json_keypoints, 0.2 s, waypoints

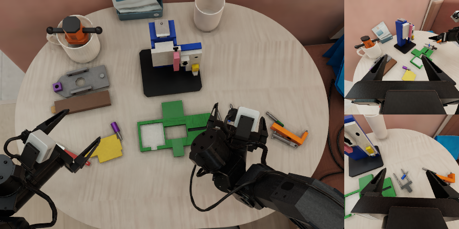R 368 -138 90, 81 -28 -51, -34 -94 -3, 99. L 340 202 174, 73 -65 -22, -67 -74 0, 87. Camera 159 26 910, 26 -1 -97, -6 -100 0
{"right": {"points": [270.1, -104.9, 150.9, 388.0, -82.5, 91.5, 347.5, -194.0, 87.7]}, "left": {"points": [252.4, 280.3, 200.5, 303.8, 162.4, 173.9, 375.2, 241.8, 174.1]}}

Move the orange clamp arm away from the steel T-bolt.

{"right": {"points": [242.7, -141.2, 128.9, 361.6, -135.9, 66.9, 305.2, -242.1, 66.2]}, "left": {"points": [252.5, 280.3, 200.1, 303.6, 162.0, 173.6, 375.6, 242.1, 173.8]}}
